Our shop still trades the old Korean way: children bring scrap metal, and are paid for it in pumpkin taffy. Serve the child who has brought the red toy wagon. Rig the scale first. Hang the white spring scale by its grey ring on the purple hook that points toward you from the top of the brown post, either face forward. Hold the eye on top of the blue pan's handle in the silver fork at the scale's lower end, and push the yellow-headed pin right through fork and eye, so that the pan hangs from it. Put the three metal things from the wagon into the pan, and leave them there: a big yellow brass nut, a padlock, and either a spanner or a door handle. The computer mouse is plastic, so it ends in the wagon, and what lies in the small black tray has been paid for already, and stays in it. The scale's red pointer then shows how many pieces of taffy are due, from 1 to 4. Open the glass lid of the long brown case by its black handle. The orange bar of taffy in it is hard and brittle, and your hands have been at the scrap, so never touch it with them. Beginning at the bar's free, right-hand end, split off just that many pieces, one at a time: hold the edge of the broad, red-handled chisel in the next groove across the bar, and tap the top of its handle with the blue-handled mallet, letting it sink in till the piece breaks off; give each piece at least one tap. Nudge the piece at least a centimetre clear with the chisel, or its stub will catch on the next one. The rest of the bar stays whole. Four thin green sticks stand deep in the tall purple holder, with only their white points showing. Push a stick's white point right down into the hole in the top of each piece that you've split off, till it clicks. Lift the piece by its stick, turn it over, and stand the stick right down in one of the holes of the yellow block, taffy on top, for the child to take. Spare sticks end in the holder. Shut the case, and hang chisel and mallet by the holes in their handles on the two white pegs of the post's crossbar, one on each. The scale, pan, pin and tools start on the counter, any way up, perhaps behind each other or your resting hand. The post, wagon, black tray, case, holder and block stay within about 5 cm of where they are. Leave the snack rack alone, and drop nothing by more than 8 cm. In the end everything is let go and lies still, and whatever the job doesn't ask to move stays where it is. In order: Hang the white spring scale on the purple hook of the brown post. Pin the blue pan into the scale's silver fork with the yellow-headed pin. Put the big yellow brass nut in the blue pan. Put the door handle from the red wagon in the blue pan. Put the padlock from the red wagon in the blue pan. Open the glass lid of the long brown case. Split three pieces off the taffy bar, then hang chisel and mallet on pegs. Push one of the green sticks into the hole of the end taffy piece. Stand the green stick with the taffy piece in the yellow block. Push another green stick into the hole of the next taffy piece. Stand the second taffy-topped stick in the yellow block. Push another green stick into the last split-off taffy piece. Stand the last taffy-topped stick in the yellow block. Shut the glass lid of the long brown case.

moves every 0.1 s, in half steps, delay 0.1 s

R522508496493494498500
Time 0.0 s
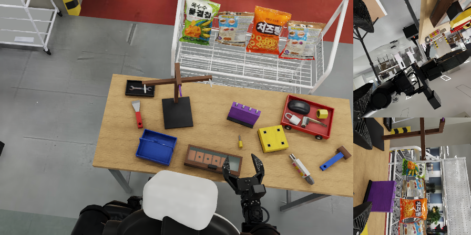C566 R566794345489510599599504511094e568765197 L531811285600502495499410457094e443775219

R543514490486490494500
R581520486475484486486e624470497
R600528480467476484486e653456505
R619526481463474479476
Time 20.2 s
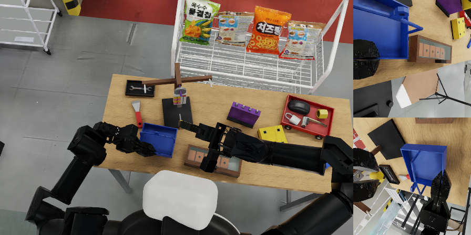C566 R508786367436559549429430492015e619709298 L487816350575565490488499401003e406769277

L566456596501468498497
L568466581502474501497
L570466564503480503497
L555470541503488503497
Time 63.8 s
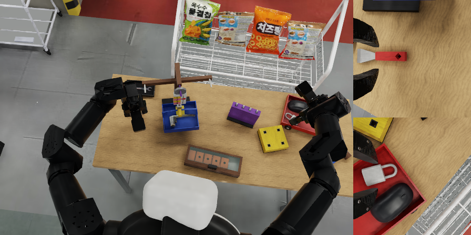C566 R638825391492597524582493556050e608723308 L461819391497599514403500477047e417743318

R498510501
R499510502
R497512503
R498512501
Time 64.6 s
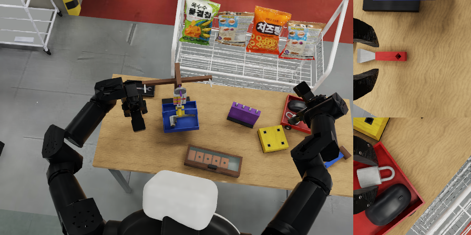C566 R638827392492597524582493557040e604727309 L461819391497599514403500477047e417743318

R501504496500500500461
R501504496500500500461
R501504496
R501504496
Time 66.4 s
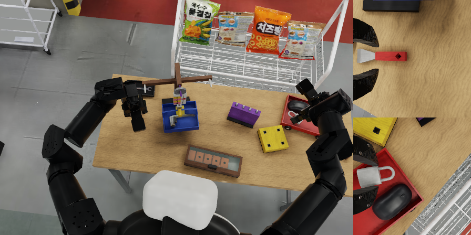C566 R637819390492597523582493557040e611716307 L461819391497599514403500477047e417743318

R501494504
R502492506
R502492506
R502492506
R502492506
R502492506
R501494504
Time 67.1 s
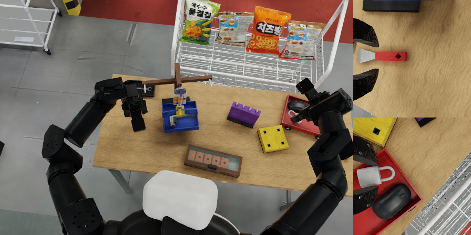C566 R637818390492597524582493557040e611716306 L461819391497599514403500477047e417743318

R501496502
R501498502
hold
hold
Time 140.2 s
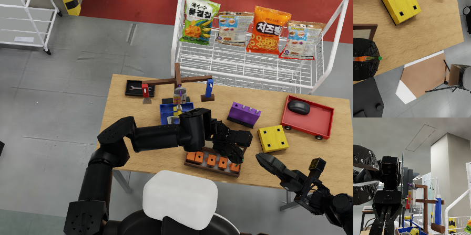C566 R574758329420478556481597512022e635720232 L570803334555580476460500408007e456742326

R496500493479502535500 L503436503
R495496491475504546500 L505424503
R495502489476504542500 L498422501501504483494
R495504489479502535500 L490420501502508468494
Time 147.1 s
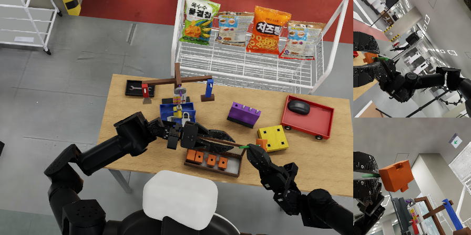C566 R566754335434462564445583493007e638717248 L551748335598505481482561423021e415759304

R552542546518498452495 L485502500
R564558557520498436495 L494502500
R576558566522498430495
R576560566524498429495
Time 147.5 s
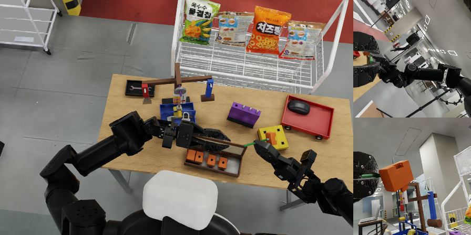C566 R577766344420486558485599504007e638716252 L549748335598505481482561423020e413758303

R578556570526498428495
R575560566524496429495
R575556568524496431495
R575560566524498429495
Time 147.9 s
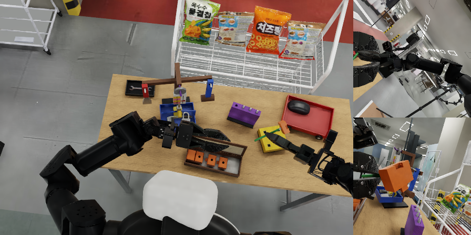C566 R592780358419520555537591521007e637713258 L549748335598505481482561423021e413758303

R574558565522498430495
R572556563522496431495
R570554564523494433495
R566558558521496434495
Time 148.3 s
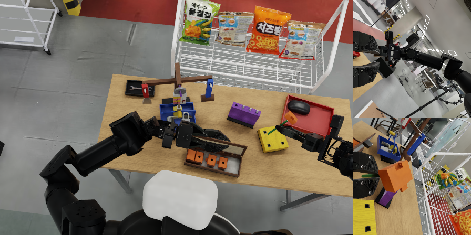C566 R608793371436549559576555536007e636710264 L549748335598505481482560423021e413758303

R554552545516498446495
R541542534513496457495
R529538521509498473495
R515534510504500486495
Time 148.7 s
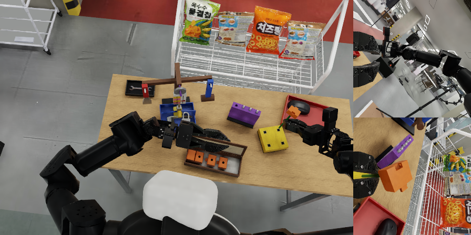C566 R618802380454561564588523541007e635710269 L549749335598505481482560423021e413758303

R508538500500500494495
R499536498
R499524498
R499510498
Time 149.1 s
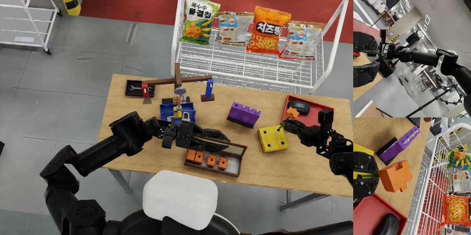C566 R619808379456562564589521541007e634711273 L549749335598505481482560423021e413758303

hold
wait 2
R496504499496500499495
R495506497492502500495
R496504499
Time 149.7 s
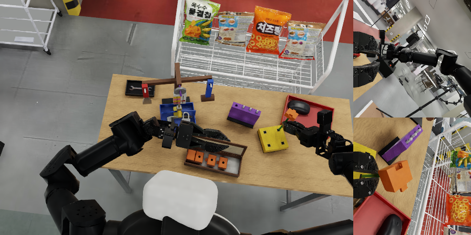C566 R618809379456564563589522540007e634711273 L549748335598505481482560423021e413758303

R498502501
R500506500
R500510500
R502510499
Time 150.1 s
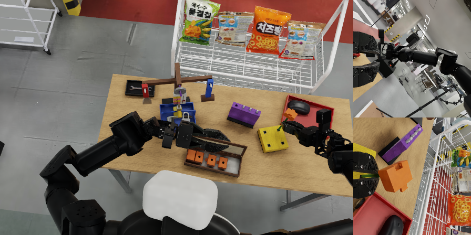C566 R618810379456564562589522540007e634711274 L549748335598505481482560423021e413758303

R502506499
R500504500
R501504502
R501506502
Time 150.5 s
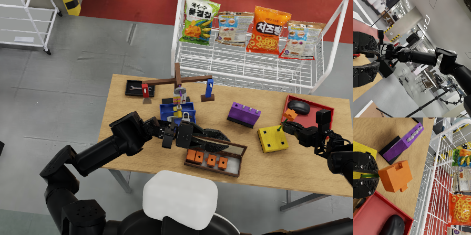C566 R618811380456564563589522540007e633712275 L549748335598505481482560423021e413758303

R500506500
R501506498499498498495
R500500500500500500495
hold
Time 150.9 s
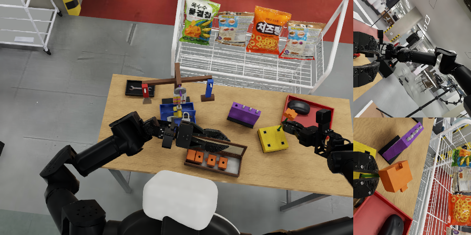C566 R618811380456564563589522540007e633712275 L549748335598505481482560423021e413758303

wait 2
R500494500
R500488500
R499486498
R498488494499498498495
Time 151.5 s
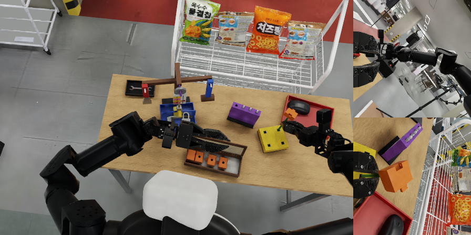C566 R618809379456564563589522540007e634711274 L549748335598505481482560423021e413758303

R498494494
hold
hold
hold
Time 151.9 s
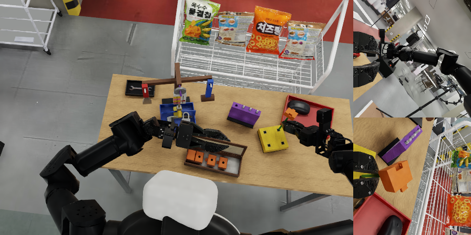C566 R618809379456565562589522541007e634711274 L549748335598505481482560423021e413758303

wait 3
R500504500
R502506501502500501495
R502508501
R502510499
R498506501
R498506501
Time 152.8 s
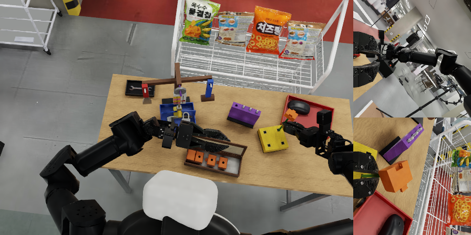C566 R619811379456564563589522541007e634712274 L549748335598505481482560423021e413758303

R499504502
R499504504
R501504502
R501504502
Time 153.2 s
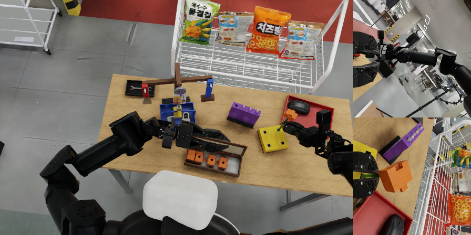C566 R619811380456564563589522541007e633712275 L549748335598505481482560423021e413758303

hold
R500504500502500499495
R498504499507500496495
R496506495510500493495
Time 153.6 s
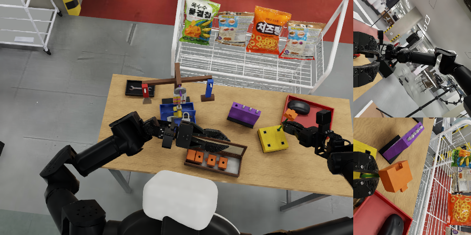C566 R619812380456563564589519541007e633713274 L549748335598505481482560423021e413758303

R495508491512500492495
R493510491514500490495
R495514491514500490495
R495516491512500492495
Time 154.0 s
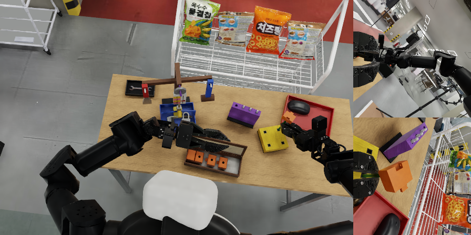C566 R618813379461559571590508543007e634714272 L549748335598505481482560423021e413758303

R495514491509500493495
R498514492507500496495
R498516494505500496495
R498518494503500497495
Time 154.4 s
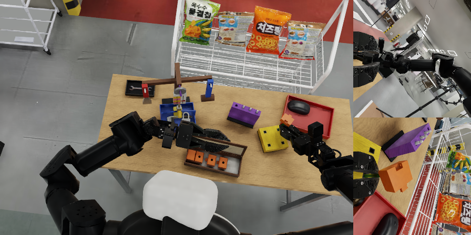C566 R617815378463556574590502543007e634716271 L549748335598505481482560423021e413758303

R497516497
R499518498
R499516498
R499510498
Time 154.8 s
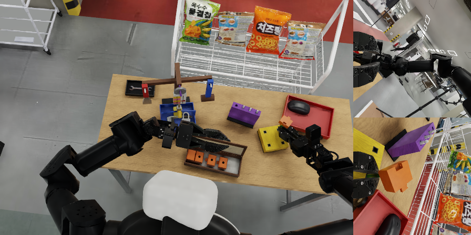C566 R617818378463555575590501543007e634718273 L549748335598505481482560423021e413758303

R499506498
R501506496
R501506496
R499506496
R499506496
R499506496
R501506496
R501506496
R499504496
R499502496
R499504496499500498516
